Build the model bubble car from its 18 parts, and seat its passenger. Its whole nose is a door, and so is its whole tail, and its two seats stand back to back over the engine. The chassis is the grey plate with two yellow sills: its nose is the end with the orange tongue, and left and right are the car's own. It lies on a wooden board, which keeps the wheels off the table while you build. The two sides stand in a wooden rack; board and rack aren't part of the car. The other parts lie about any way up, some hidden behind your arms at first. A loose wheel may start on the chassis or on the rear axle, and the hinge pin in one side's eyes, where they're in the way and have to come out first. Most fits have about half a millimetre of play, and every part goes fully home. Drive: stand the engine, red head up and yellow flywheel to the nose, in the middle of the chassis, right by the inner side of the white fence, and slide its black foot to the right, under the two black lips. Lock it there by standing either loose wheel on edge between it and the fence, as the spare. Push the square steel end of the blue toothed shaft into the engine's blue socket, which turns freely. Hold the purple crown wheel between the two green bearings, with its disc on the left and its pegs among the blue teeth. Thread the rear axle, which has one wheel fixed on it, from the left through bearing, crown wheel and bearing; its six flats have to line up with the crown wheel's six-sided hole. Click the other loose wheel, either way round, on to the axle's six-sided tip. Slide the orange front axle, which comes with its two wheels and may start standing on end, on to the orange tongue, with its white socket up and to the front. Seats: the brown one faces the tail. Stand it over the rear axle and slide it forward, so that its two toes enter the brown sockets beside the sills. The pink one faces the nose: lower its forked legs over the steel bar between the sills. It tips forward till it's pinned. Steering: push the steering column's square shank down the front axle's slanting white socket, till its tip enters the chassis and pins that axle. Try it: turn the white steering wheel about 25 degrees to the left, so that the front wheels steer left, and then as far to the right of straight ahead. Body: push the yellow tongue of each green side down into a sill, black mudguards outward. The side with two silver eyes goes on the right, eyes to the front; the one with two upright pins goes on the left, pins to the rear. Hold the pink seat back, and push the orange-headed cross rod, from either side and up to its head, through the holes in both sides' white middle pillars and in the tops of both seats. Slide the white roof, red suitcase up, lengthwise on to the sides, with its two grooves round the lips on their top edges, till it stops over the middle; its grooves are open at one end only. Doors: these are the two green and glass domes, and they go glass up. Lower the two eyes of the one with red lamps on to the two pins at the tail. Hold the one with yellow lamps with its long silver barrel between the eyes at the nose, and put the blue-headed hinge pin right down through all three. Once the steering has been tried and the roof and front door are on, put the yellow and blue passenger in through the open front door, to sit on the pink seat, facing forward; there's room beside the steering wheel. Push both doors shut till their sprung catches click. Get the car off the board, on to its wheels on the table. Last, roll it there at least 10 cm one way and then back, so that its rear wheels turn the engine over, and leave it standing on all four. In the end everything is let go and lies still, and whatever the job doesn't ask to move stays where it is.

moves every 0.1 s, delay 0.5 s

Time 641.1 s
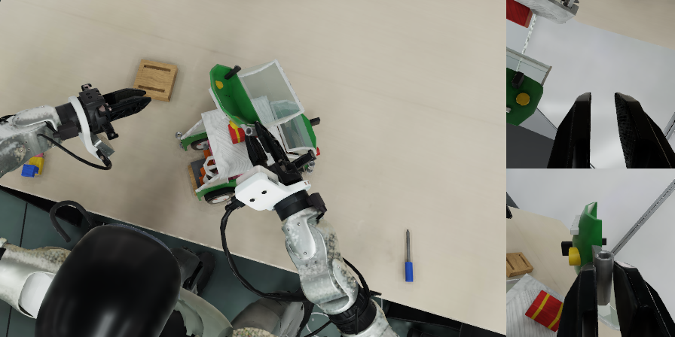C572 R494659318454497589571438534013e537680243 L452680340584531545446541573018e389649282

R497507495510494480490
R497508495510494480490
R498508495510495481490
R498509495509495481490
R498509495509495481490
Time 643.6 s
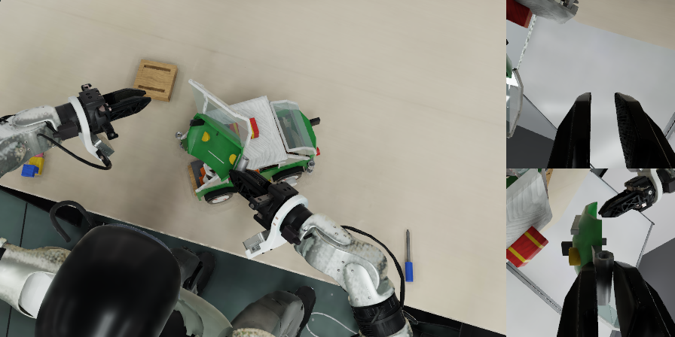C572 R488671306430527566437432461013e540669237 L452680340584531545446541573018e389649282

R501500501503500496490
R501497501
R501497502
R501497502
R501497502
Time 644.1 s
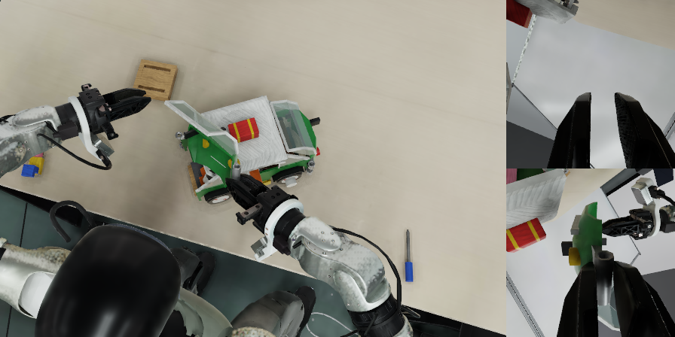C572 R487673303433536565426460446013e540667238 L452680340584531545446541573018e389649282

R501497502
R501498501
hold
hold
hold
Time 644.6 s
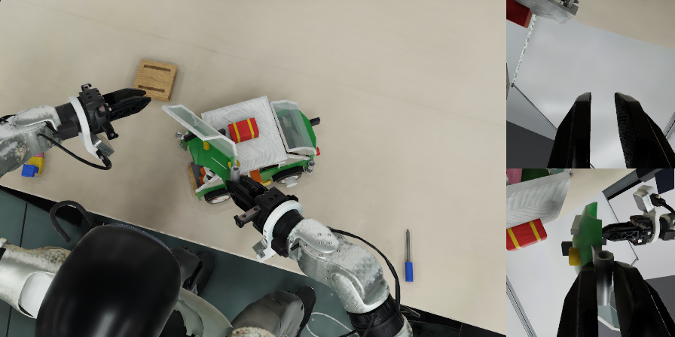C572 R487673303434537565425463445013e540667238 L452680340584531545446541573018e389649282

hold
hold
L502487508501496494500
L505473515502492487500
L506462519501488482500
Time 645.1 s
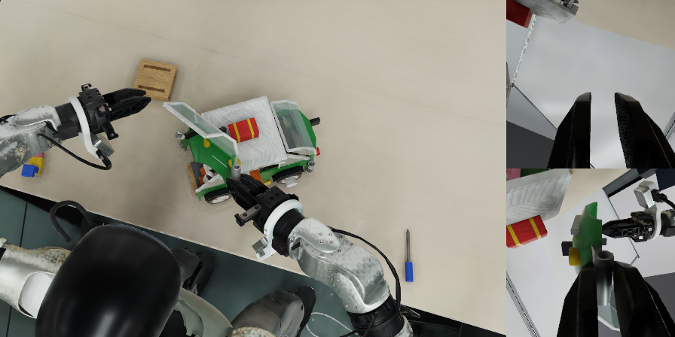C572 R487673304434536566425462446013e540667238 L452680340584531545446541573018e389649282

L505459519500487480500
L503459516498488479500
L503460514497489479500
L501462512496489480500
L500464510494489480500
L499467508492490480500
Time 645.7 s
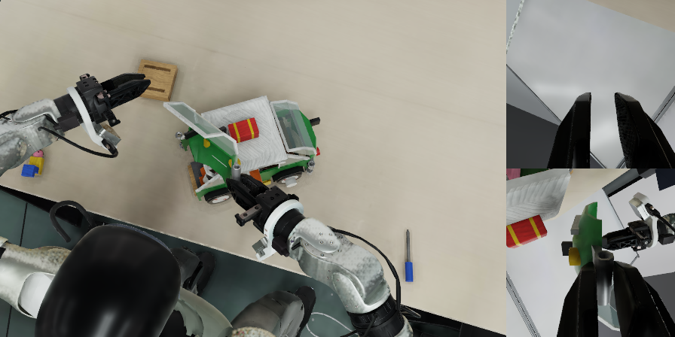C572 R487673304434536566425462446013e540667238 L453671345582519554444548568018e389650283

L499469507491491480500
L499473505489493480507
L499475504488493481507
L499479501486495482506
L500482500485496483500
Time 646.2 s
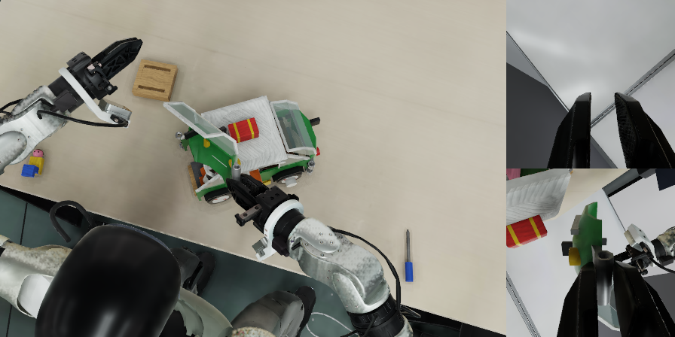C572 R487673304434536566425462446013e540667238 L453653351572499570451569552018e390652284

L502487497484497484500
L504489495483498484500
L507493492482500486505
L508495491481502487505
L510499488480504489500
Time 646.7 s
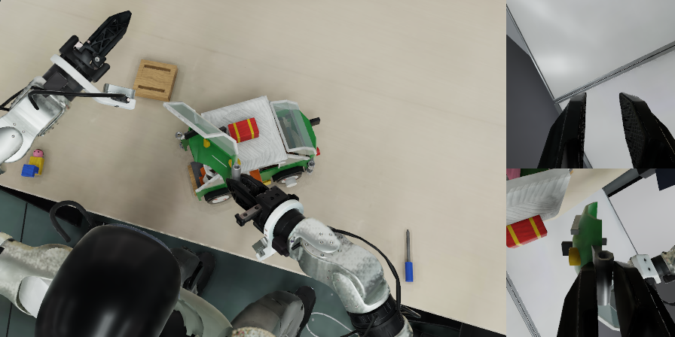C572 R487673304434536566425462446013e540667238 L452643353563495578468589532025e390653286

L512501486480505490500
L515503482480506491500e506507511
L516504479479507492500e507507512
L516504476480508494500
L516504474480509495500
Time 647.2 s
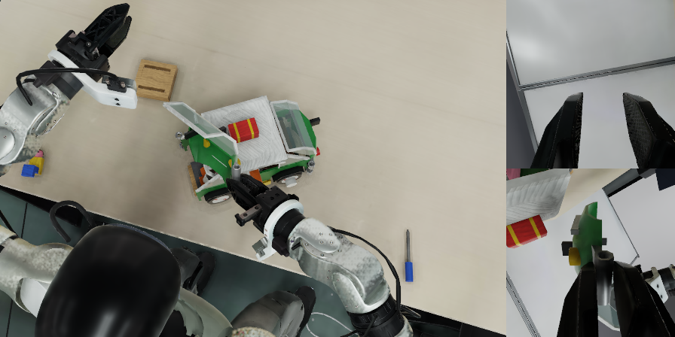C572 R487673304434536566425462446013e540667238 L454640351562503579485599508030e391654289

L517508471480511497500
L517509469480512498500
L516509466481513500500
L516509464481514501500
L510508476487509501500
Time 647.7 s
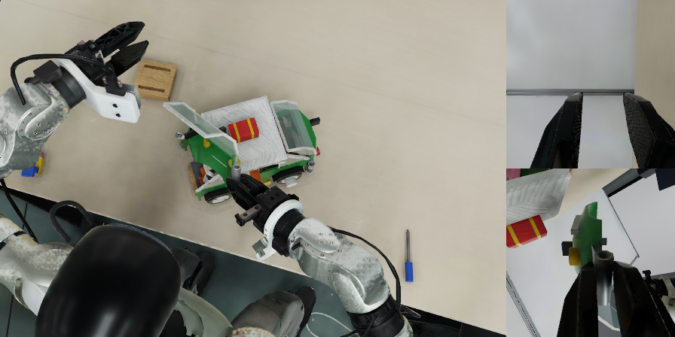C572 R487673304434536566425462446013e540667238 L460641342570519569497597477030e394656293

L508508479489508501500
L507507479490508502500
L508506477491509502500
L506505483493506501500
L504505487494505501500
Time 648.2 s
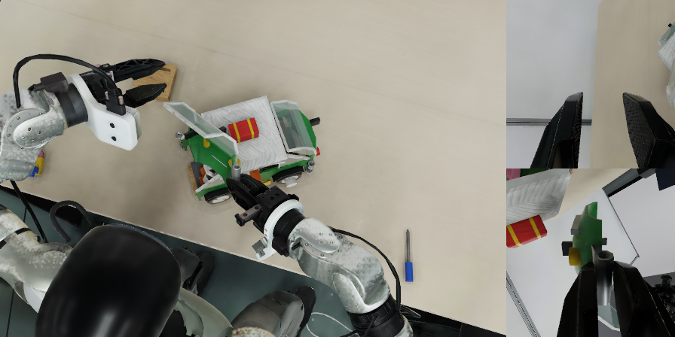C572 R487673304434536566425462446013e540667238 L467644328581534547492587451030e396655296

L503503488495505501500
L503503488496505502500
L503503490497504501500
L503503491497504501500
L503503491497504501500
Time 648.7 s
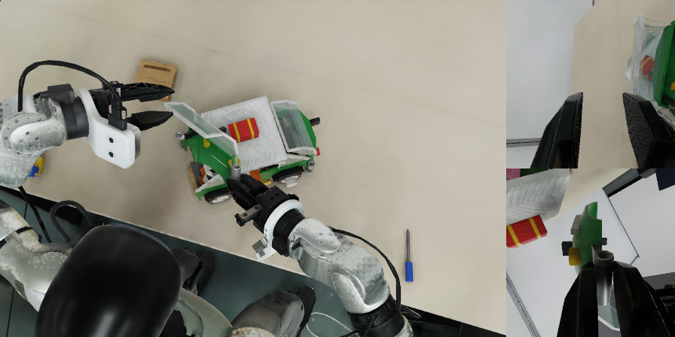C572 R487673304434536566425462446013e540667238 L469647320585541533484579441030e397655297

L503503492497504501500
L502503494497503501500
L502502496
L502501498
L502501500
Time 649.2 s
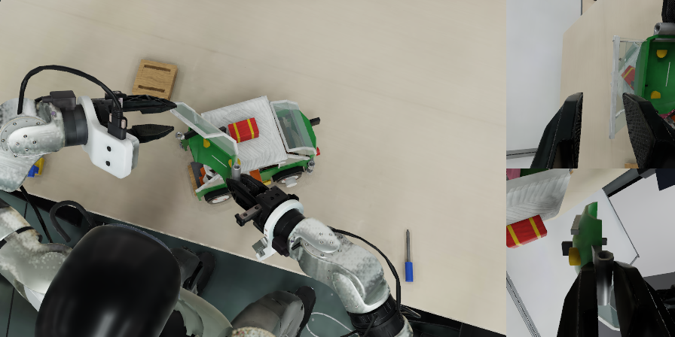C572 R487673304434536566425462446013e540667238 L470648315586545526479576438030e397655297

L502501500
L502502501
L501502501
L501502501
hold
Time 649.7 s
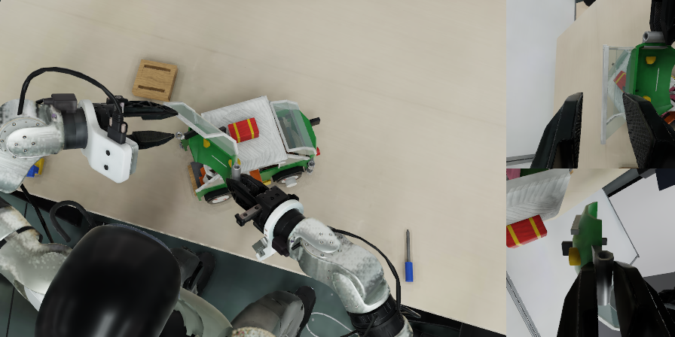C572 R487673304434536566425462446013e540667238 L470648313586546522477574436030e397655297

hold
hold
hold
hold
L507503501500500501489
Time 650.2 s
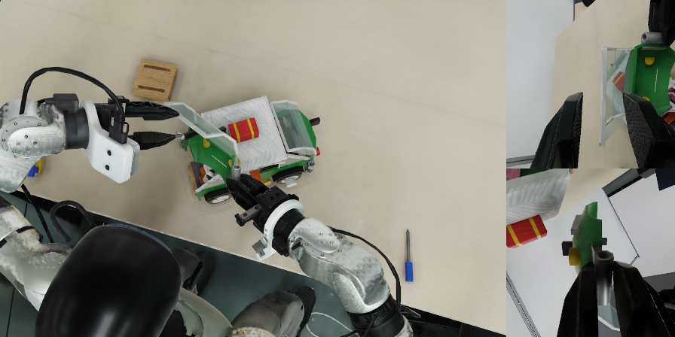C572 R487673304434536566425462446013e540667238 L470649313586546521476573436030e398655297

L514506502499500501489
L512507502498500501494
L509508504
L509507504
L507504502
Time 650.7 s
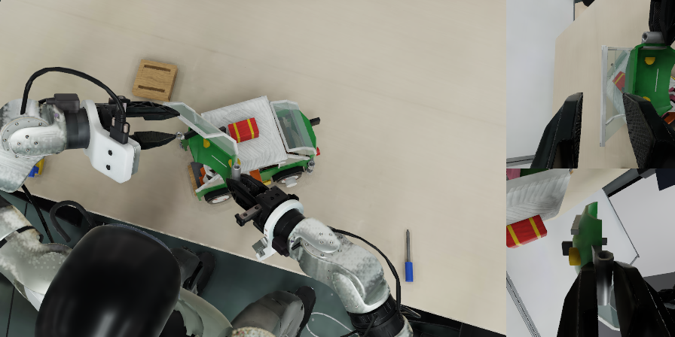C572 R487673304434536566425462446013e540667238 L471649313586546521476573436028e398655298

L506504502
L506503502
L507504502
L506503502
L507503502
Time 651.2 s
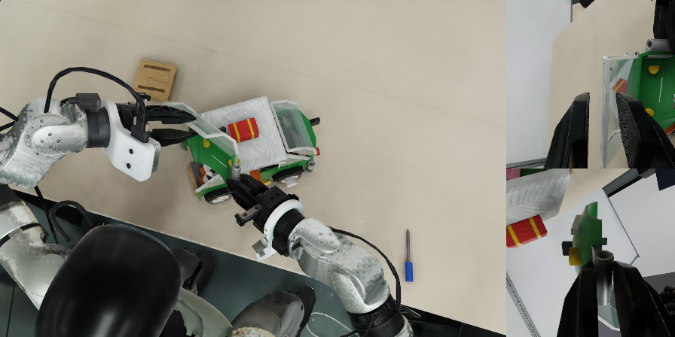C572 R487673304434536566425462446013e540667238 L476651314586547520475572435020e402655301

L507503502
L505502502
L502501501501500501480
L500499501501500500480
L500499500500500500493
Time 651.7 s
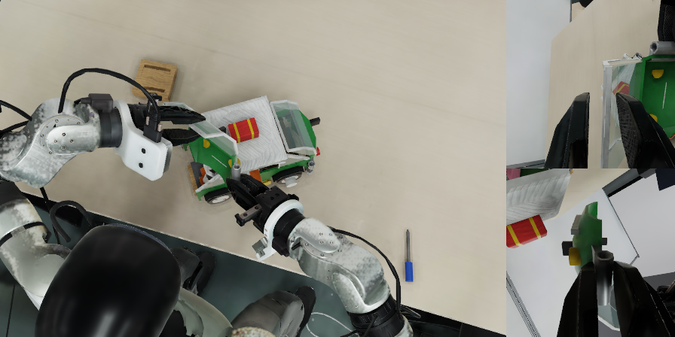C572 R487673304434536566425462446013e540667238 L479653314586547520475572435020e404655303

hold
hold
hold
hold
hold
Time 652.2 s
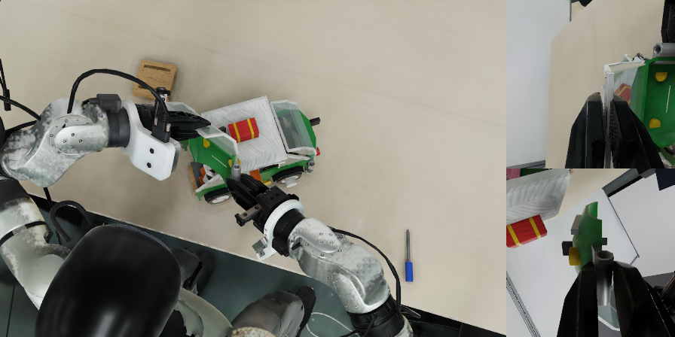C572 R487672304434536566425462446013e540667238 L480654315586548520475572435005e406655304

hold
hold
R500500500500500500514
R500500500500500500511
R500501500500500500508
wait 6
